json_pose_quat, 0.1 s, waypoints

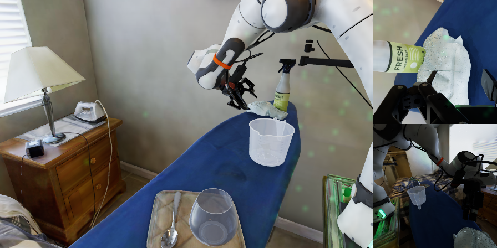R 405 -469 73, -70 -42 -58, 29 57 -77, 63. Camera 211 595 425, 40 -82 -41, -90 -44 1
{"arm": {"position": [0.405, -0.469, 0.073], "rotation": [0.295, -0.296, -0.837, 0.353], "gripper": 0.063}}

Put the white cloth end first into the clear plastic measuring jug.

{"arm": {"position": [0.412, -0.481, 0.071], "rotation": [0.288, -0.278, -0.842, 0.361], "gripper": 0.062}}
